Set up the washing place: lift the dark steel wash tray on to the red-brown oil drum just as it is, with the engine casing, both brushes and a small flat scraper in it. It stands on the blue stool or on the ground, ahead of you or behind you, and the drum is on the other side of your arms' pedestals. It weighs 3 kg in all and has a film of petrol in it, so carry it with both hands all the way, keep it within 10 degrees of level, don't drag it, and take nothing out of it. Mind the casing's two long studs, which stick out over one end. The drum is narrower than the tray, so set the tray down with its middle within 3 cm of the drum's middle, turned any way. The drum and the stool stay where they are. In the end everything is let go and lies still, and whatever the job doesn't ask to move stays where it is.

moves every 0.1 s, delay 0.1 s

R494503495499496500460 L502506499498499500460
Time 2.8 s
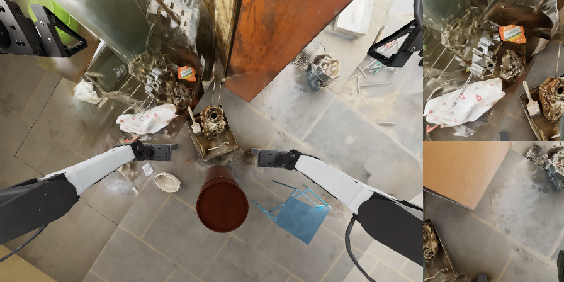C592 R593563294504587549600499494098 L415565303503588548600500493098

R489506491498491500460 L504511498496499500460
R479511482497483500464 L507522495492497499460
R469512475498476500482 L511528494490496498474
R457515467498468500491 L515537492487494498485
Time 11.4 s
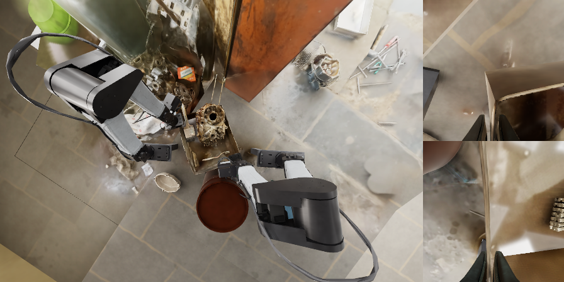C592 R530672214503600497470504595007 L448676268511598486596493526011

R508481511509499500493 L513474515507505492490
R509488512509499499493 L512482515507505492490
R511493512509498499493 L511487513506505492490
R511494512509498499493 L511487513506505492490
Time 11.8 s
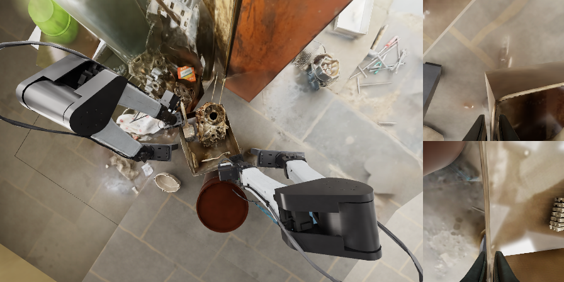C592 R530669214503600497471503596007 L449673269511598486596493526011

R511494512509498499493 L511487513506505492490
R511494513509498499493 L511487512506506492490
R511494512509498499493 L511487512506506492490
R511494512509498498493 L511487512506506492490
R508495512509498499493 L510489512505505493490
R508496512508498499493 L509490512505505494490
R508496512508498499493 L509490512505505494490
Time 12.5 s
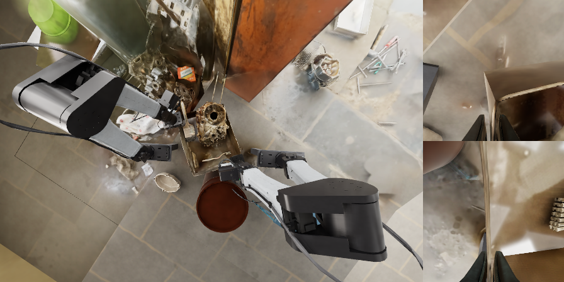C592 R530668214503600499471502596007 L450672269513598487596491525011

R507497511508498499493 L508491511505504495490
R506498510507498499493 L506493510504504496490
R505498510506498499493 L506494509504504496490
R505498510506498499493 L506494509504504496490
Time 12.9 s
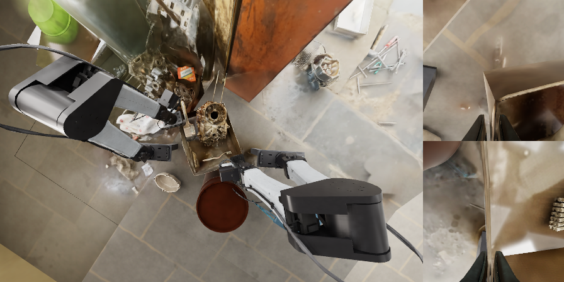C592 R531668215503600500471501596008 L450671269514598488596489524011

R506498510506498499493 L505494508504504496490
R505498509506498499493 L505494508503504497490
R504499507505498499493 L504496506502503497490
R502499505504498500493 L502498504501502498490
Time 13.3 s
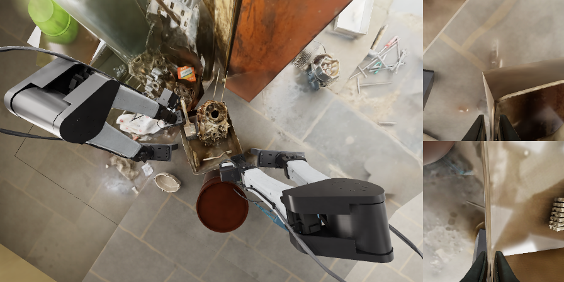C592 R532667216504600502471499596008 L451670271516598490597487522012

R502499504503498500493 L502499503
R502499504503498500493 L502499503
R502500505503498500493 L502499503
R502500505503498500493 L502499503
R502500505503498500493 L502499503
R501500504503498500493 L502499503
R501500504503498500493 L502499503
R501500504503499500493 L502499503
R502500504503499500493 L502499503
R502500504503499500493 L502499503
R502493504503499500493 L502492504
R501486504503499500493 L503485506502502499490
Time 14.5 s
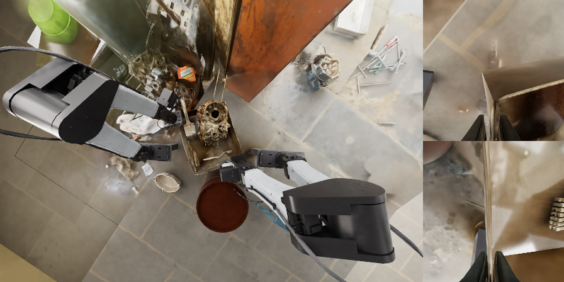C592 R532667216504600503471498596008 L451670271516598489597486522012

R500476505504500499493 L505473510504503498490
R499470505505502498493 L507466515505504497490
R496460503507504497493 L507455518507505496490
R494454500507505496493 L509448519509506495490
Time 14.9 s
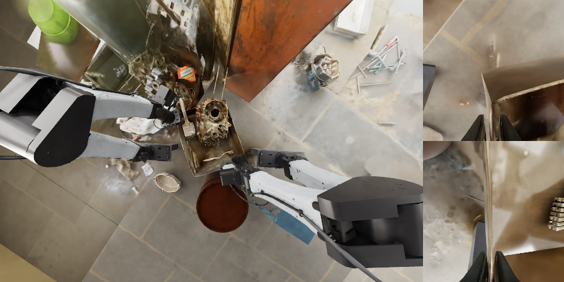C592 R532656216506600506470496595008 L451659271517598489597485520012

R492449497506507498493 L510442521508506495490
R490447495504508499493 L512440524507507496490
R489445492502509501493 L514439524507507496490
R488445489502510501493 L516437524507507496490
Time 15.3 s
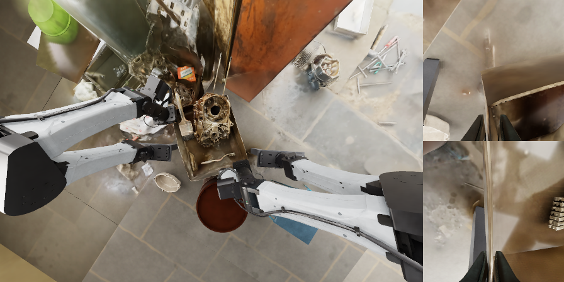C592 R531639215510599510473493596008 L452642271518598489598483513012

R489448479501511502493 L518440515507507496490
R491450469500511502493 L522443506507507497490
R493460455499512503493 L524454493507506497490
R494468445498512503493 L526463484506505497490
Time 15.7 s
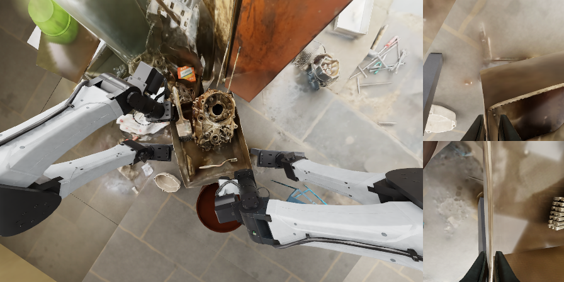C592 R531624208512598513477490597008 L455627268518598488598482506012

R492479437497513503493 L526474477506505497490
R490486433497513503493 L525481473506505497490
R491490432497513503493 L523486469505504497490
R491490430496512502493 L522491464504503497490
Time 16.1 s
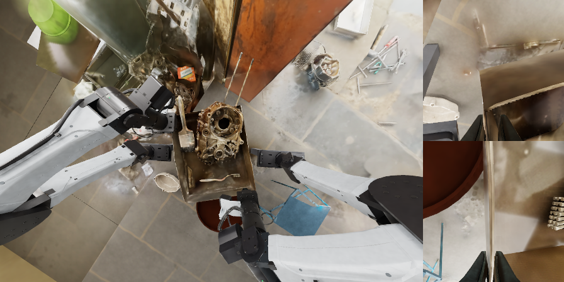C592 R531622192512598515484487598008 L459622258518598489598482498013

R489489428494512502493 L520493460502502498490
R489489427494511502493 L519494458502501498490
R489489428494510502493 L518494457502501498490
R490489428494510502493 L518493456502500498490
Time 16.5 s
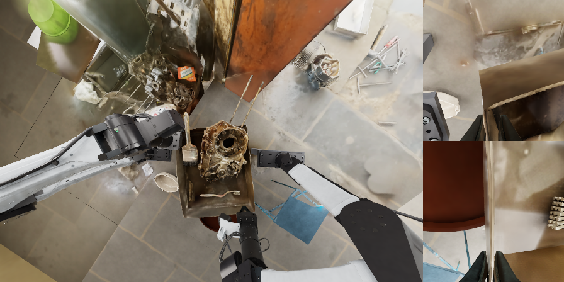C592 R530622170512598515492486599008 L463622241516598489598482490013

R493488429494509502493 L520494455502500498490
R495488429494509501493 L521494453503499497490
R499487429494508501493 L522494452503498497490
R501487429494508501493 L524495450502498497490
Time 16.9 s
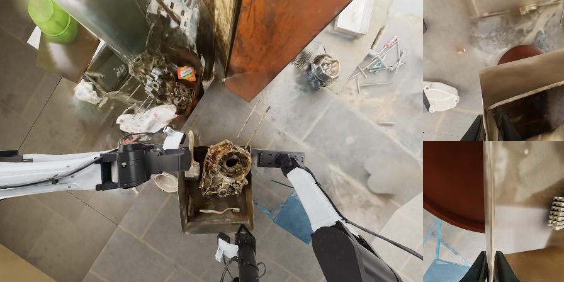C592 R529623153513598515496486599008 L466622227516598488597483485013

R505488429494507501493 L526495449502497497490
R509488430494506500492 L529494447503496496490
R512494438493506500492 L529498454504495496490
R513500445492505499492 L528505459504494495490
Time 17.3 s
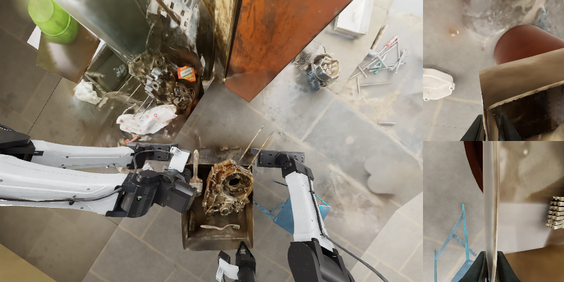C592 R530626131511598516499484599008 L470624208513598486597485481013

R511506460492505498492 L525512472504494494490
R509509470493505498492 L523515482505494494490
R507506478492505497492 L520515491504494494490
R503506482492505498492 L516516495504494494490
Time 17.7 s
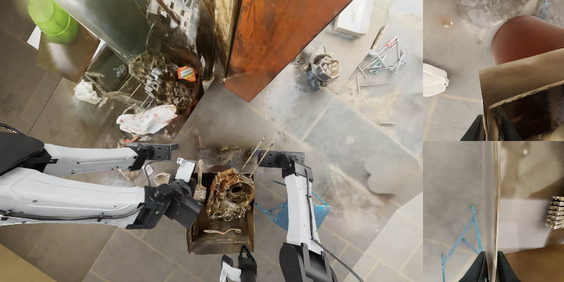C592 R533632124510598516500484599008 L472630201512598487597485481013

R501504486491504499492 L513513498503495496490
R500506487491504501492 L511512498501494499490
R500507489492504502492 L509510498500495501490
R499509490493503502493 L509510498500495502490
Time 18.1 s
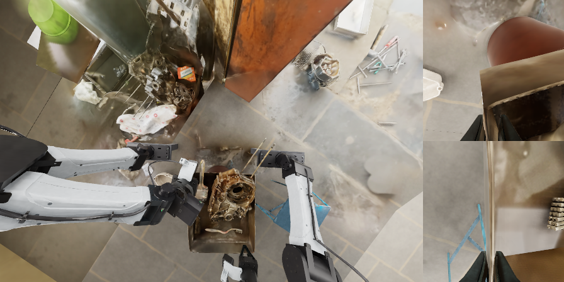C592 R534633123509599511501489599008 L474634201514598487597484481012

R500509490495503501493 L508507497500495501490
R500509490496502500493 L508506497500495500490
R500510490497502500493 L508504497501495499490
R500510490497502500493 L508504497501495499490
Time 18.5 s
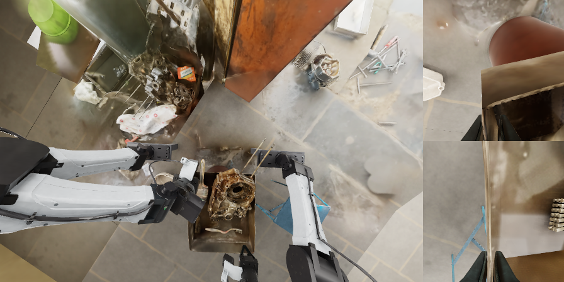C592 R533633123508599509502491600007 L474635201513598487597485481012

R500510490497502500493 L508504497501495499490
R500510490497502499493 L508504497501495499490
R500510491 L507503497501495499490
R500510493 L506502499501495500490
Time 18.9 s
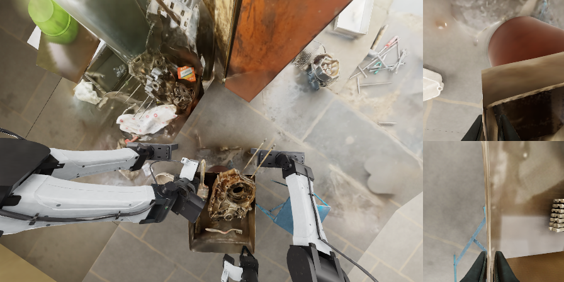C592 R533633123507599508503492600007 L475635200513598487597485482012

R501509494 L505502498501495500490
R501509496 L504502499500497500490
R501509496 L503502499
R501509496 L503502499
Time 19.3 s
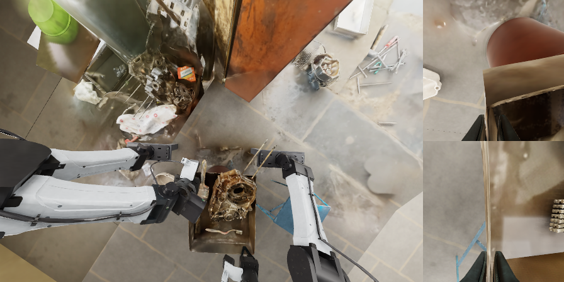C592 R533633122507600507504493600007 L475635200513598487597485484011

R501509497 L503502499
R501509497 L503502499
R501509497 L503502499
R501509497 L503502499
R501509497 L503502499
R501509497 L503502499
R501509497 L503502499
R500504498500500499534 L501501499500499500523
R500500500500500500535 L500500500500500500523
R500496502500500500523 L498497501500500501517
R499490502499501500500 L491498506502499505500
R498477501497501501500 L490486508503498506500
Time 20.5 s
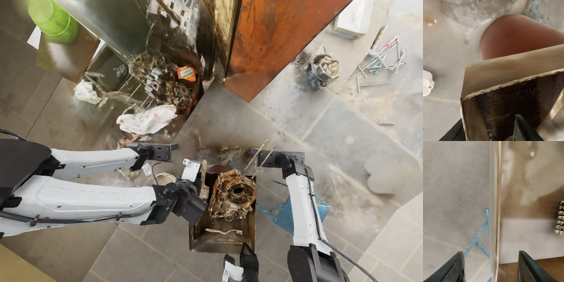C592 R534634122505600508502492600041 L478634199516598485597481483033

R498465500495501502500 L489476510503498507500
R498449499494501502500 L489465512502497506500
R497432498492502503500 L489459514501497505500
R495427492490502504500 L489462514501497505500
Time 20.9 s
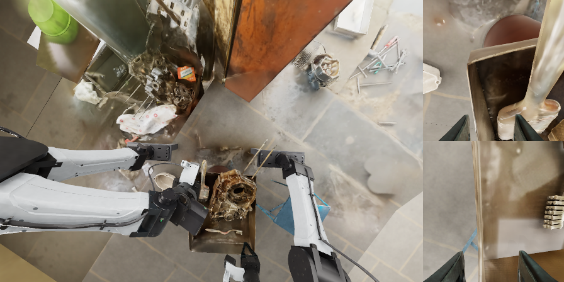C592 R534629123505599511502489599041 L477622201513598487597485483033

R494430491489502504500 L490468512501497505500
R496449494490501503500 L489484510501497505500
R497465497492501502500 L489496508501498505500
R498474499494501500500 L488503508502498505500
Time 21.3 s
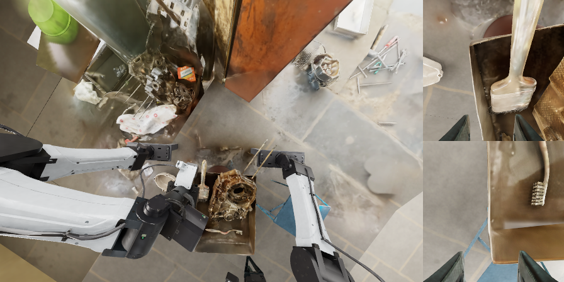C592 R533618121501600506503494600041 L477613201514598486597484484033

R498475499494501500500 L488504508502498506500
R499475499494501500500 L488504508502497506500
R499475499494501500500 L488504508502497506500
R499477499494501500500 L492503506501498504500
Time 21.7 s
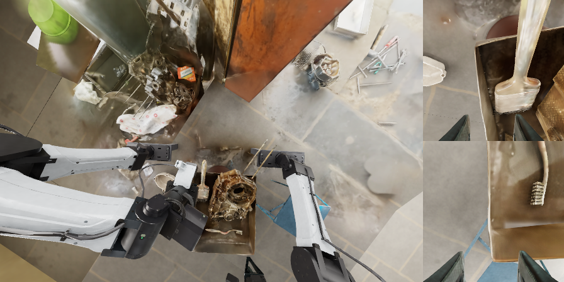C592 R533616121501600505503495600041 L476613202511599487598487484033

R499482498495501500500 L494503504501498502500
R500491499 L495502503
L495503502
R501503501 L496504502
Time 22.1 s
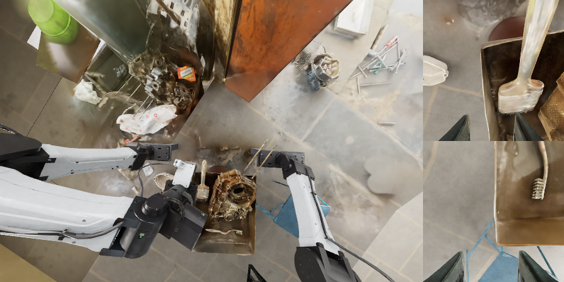C592 R533611120500600500503500600041 L475613203511599487598488485033

R500504501 L496504502
R500504502 L497504502
R499503502 L498503501
R499503502 L499502501
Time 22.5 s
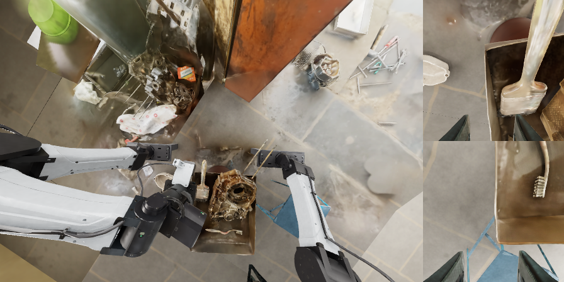C592 R534611120500600500503500600041 L474614203510599488598489486033

R499503502
R499503502
R499503502
R499503502
R500503501
R500503501
R500503501
R500502500
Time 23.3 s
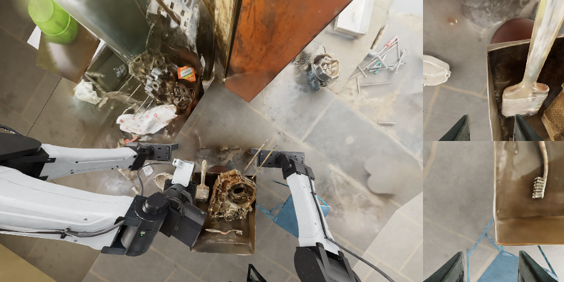C592 R533611121501600500504500600041 L474614203509599488598489486033

R500501500
hold
hold
hold
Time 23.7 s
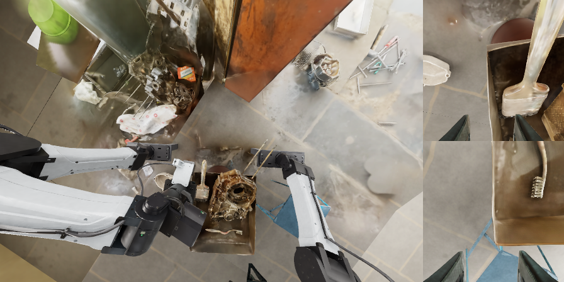C592 R534611121501600501504499600041 L474614203509599488598489486033

hold
hold
hold
hold
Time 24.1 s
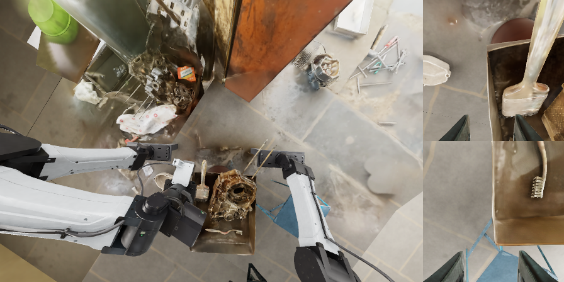C592 R534611121501600501504499600041 L474614203509599488598489486033

hold
hold
hold
hold
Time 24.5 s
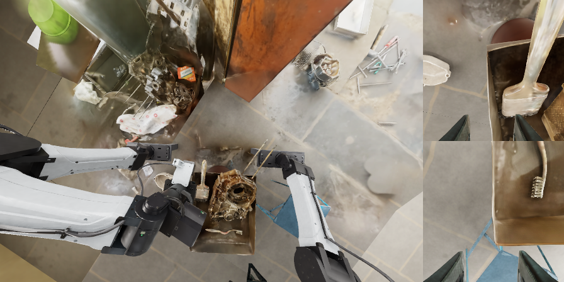C592 R534611121501600501504499600041 L474614203509599488598489486033

done
